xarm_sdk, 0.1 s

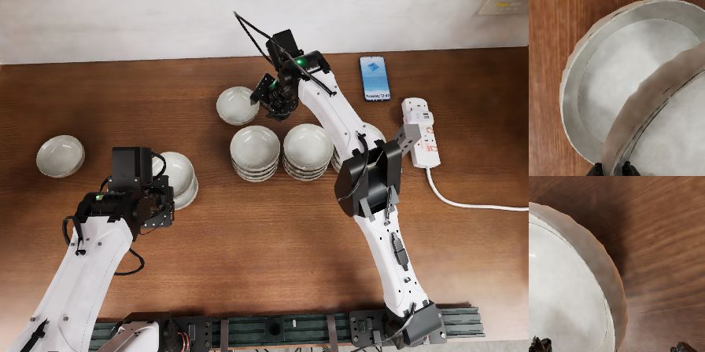R 534 24 74, 22 42 -88, -45 -76 -48, 46. L 283 243 109, 36 -1 -93, 93 3 36, 9. Camera 66 24 793, 36 0 -93, -4 -100 -1
right.set_servo_cartesian([534.3, 23.5, 73.6, -151.6, 1.3, -30.0])
right.set_gripper_position(420)
left.set_servo_cartesian([282.9, 242.6, 109.2, 159.1, 1.2, 91.3])
left.set_gripper_position(84)

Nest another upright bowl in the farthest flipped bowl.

right.set_servo_cartesian([538.2, 34.3, 51.3, -152.1, 1.0, -29.4])
right.set_gripper_position(413)
left.set_servo_cartesian([277.5, 245.5, 79.5, 160.8, 0.2, 92.9])
left.set_gripper_position(0)
